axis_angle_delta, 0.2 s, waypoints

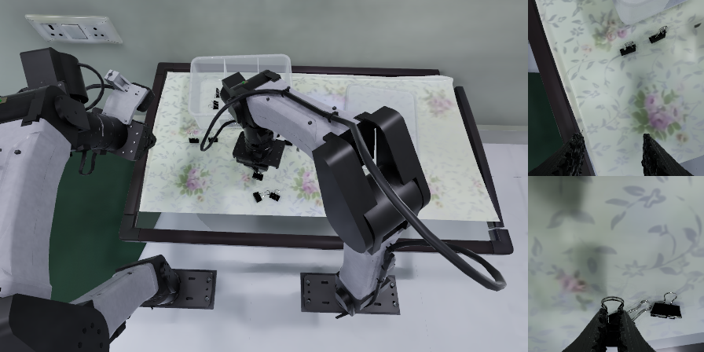R 273 5 59, -9 0 -100, -25 -97 2, 9. L 282 241 174, 43 -15 -89, -35 -94 -2, 39. Camera 6 -13 662, 38 1 -93, 3 -100 0

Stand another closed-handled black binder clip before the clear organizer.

right position: 2.7 0.9 0.0; rotation: -0.15 -0.99 0.00 15.9; gripper: 0.5
left position: -2.4 0.3 -1.2; rotation: 0.14 0.99 0.08 6.6; gripper: 3.9
